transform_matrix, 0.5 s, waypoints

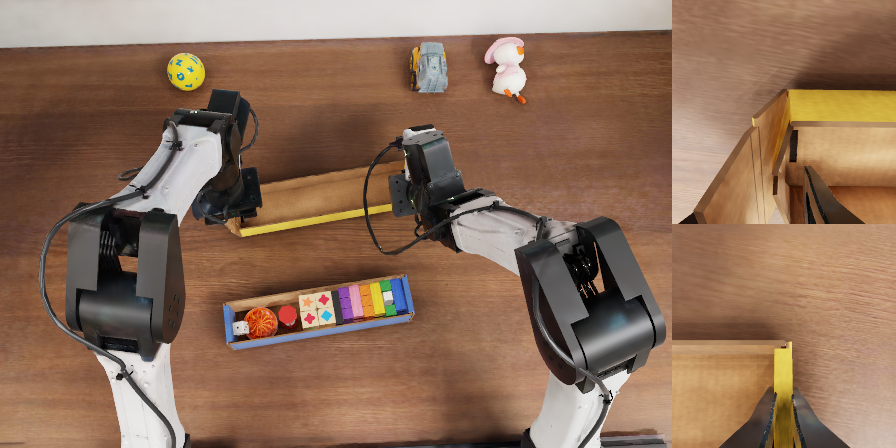R 450 -112 26, 62 9 -78, 16 -99 1, 9. L 392 181 31, -4 1 -100, 17 -99 -2, 31. Camera 33 30 896, 37 -1 -93, -3 -100 0
right matrix: 0.771 0.157 0.617 0.450 0.132 -0.987 0.086 -0.112 0.623 0.015 -0.782 0.026; gripper: 0.009
left matrix: 0.985 0.168 -0.041 0.392 0.169 -0.986 0.012 0.181 -0.038 -0.018 -0.999 0.031; gripper: 0.031

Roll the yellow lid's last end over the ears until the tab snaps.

right matrix: 0.776 0.159 0.610 0.449 0.130 -0.987 0.092 -0.110 0.617 0.008 -0.787 0.025; gripper: 0.000
left matrix: 0.986 0.155 0.065 0.384 0.168 -0.896 -0.411 0.263 -0.006 0.417 -0.909 0.065
